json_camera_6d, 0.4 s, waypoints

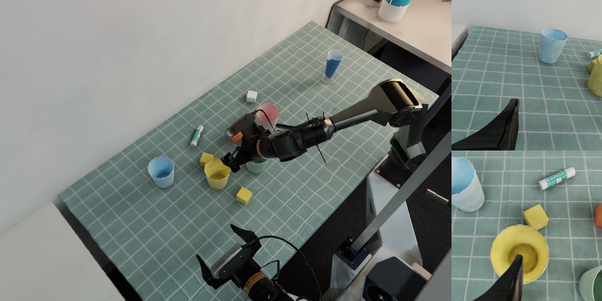R 34 -4 993, -45 5 89, 70 -60 39, 96. L -18 223 853, -58 -45 68, 75 -62 23, 100. Camera 985, 0 -54 -84
{"right": {"position": [0.034, -0.004, 0.993], "rotation": [-0.558, -0.796, -0.236, 0.695, -0.603, 0.391], "gripper": 0.096}, "left": {"position": [-0.018, 0.223, 0.853], "rotation": [-0.320, -0.642, -0.697, 0.749, -0.622, 0.228], "gripper": 0.100}}

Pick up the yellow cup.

{"right": {"position": [0.000, 0.054, 1.003], "rotation": [-0.536, -0.797, -0.277, 0.711, -0.603, 0.361], "gripper": 0.096}, "left": {"position": [-0.018, 0.223, 0.853], "rotation": [-0.321, -0.641, -0.697, 0.749, -0.622, 0.228], "gripper": 0.100}}
